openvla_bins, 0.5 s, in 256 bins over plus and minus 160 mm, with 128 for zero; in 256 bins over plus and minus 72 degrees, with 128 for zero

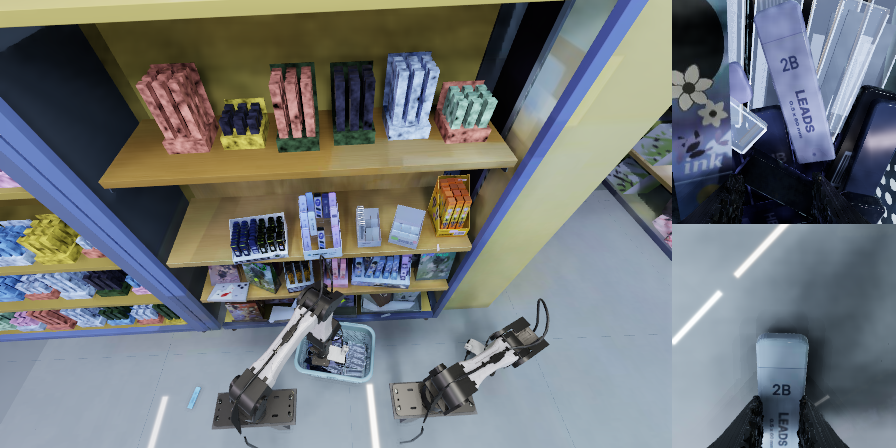R 609 590 1187, 1 63 77, 66 -58 47, 19. L -53 553 1179, 2 64 77, -14 76 -63, 35. Camera 1325, -3 -63 -78

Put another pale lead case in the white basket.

118 95 92 127 130 126 1 127 92 88 129 128 127 96
